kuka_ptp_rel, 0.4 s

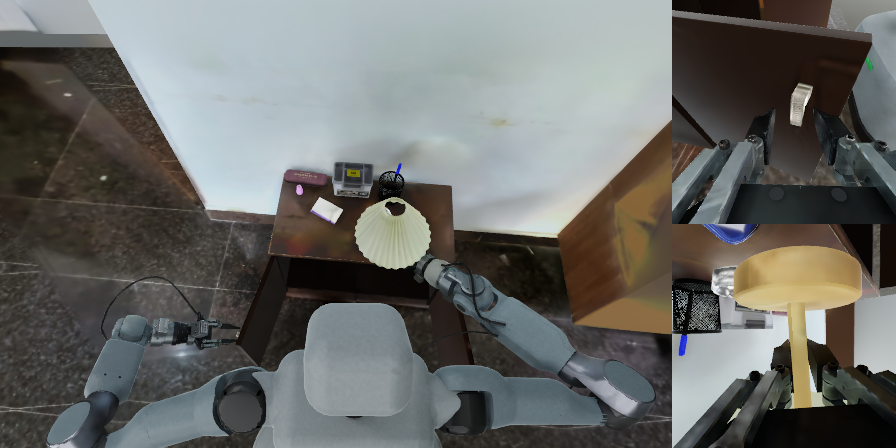R joints -52 8 -2 129 -114 6 2, 460 -115 105, 66 68 -31, -73 69 -5, 15. L joints 122 -17 -56 -86 -49 -36 77, 226 348 -77, 11 -89 -44, -99 -11 -2, 36. Camera -95 28 1207, 49 1 -87, 1 -100 -1

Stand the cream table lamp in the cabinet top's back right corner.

R: PTP_REL {A1 3.05, A2 2.64, A3 0.96, A4 -6.49, A5 0.24, A6 2.61, A7 4.89}
R: GRIP(0.0)
L: GRIP(36.4)
